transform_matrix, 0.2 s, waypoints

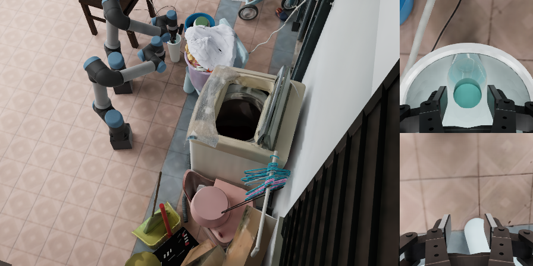R 342 193 351, 4 8 -100, 36 93 9, 36. L 438 505 245, 0 0 -100, -26 -97 0, 43. Camera 498 -1606 2698, 3 46 -89, 100 -7 0
right matrix: -0.931 0.361 0.042 0.342 0.364 0.928 0.076 0.193 -0.012 0.086 -0.996 0.351; gripper: 0.036
left matrix: 0.966 -0.259 -0.001 0.438 -0.259 -0.966 -0.001 0.505 0.000 0.002 -1.000 0.245; gripper: 0.043

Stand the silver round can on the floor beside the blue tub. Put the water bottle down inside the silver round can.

right matrix: -0.931 0.363 0.042 0.342 0.365 0.928 0.076 0.193 -0.012 0.087 -0.996 0.351
left matrix: 0.966 -0.259 0.001 0.436 -0.259 -0.966 -0.002 0.505 0.001 0.002 -1.000 0.245; gripper: 0.044
